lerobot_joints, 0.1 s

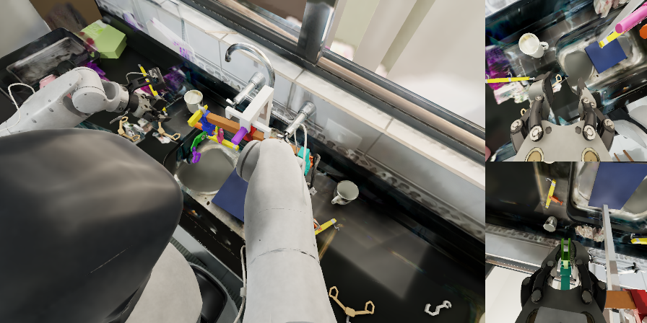R joints 81 -86 -58 -106 -99 -34 -45, 408 -119 283, 31 -13 -94, -11 98 -17, 17. L joints 105 -19 -122 -119 9 -7 -63, 416 368 204, 58 -28 -77, -43 -91 0, 42. Camera 149 -174 931, 35 28 -89, 62 -78 0
{"right_j1.pos": 81.1, "right_j2.pos": -86.4, "right_j3.pos": -57.9, "right_j4.pos": -106.4, "right_j5.pos": -98.8, "right_j6.pos": -33.8, "right_j7.pos": -44.8, "right_grip.pos": 14, "left_j1.pos": 105.1, "left_j2.pos": -18.7, "left_j3.pos": -122.4, "left_j4.pos": -118.9, "left_j5.pos": 8.9, "left_j6.pos": -7.0, "left_j7.pos": -63.2, "left_grip.pos": 34}

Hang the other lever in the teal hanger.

{"right_j1.pos": 81.1, "right_j2.pos": -86.5, "right_j3.pos": -58.0, "right_j4.pos": -106.5, "right_j5.pos": -98.8, "right_j6.pos": -34.1, "right_j7.pos": -44.1, "right_grip.pos": 0, "left_j1.pos": 105.1, "left_j2.pos": -18.7, "left_j3.pos": -122.4, "left_j4.pos": -118.9, "left_j5.pos": 8.9, "left_j6.pos": -7.0, "left_j7.pos": -63.2, "left_grip.pos": 35}
